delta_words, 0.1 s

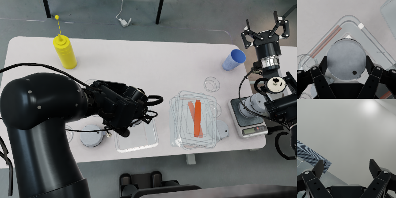R 505 490 543, -19 -24 95, 82 -57 3, 87. L 71 727 223, 14 97 22, 84 0 -55, 80. Camera 851, 16 92 35, 99 -17 0

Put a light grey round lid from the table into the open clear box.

L right 1 down 34 near 1 tipaway 0 close 7
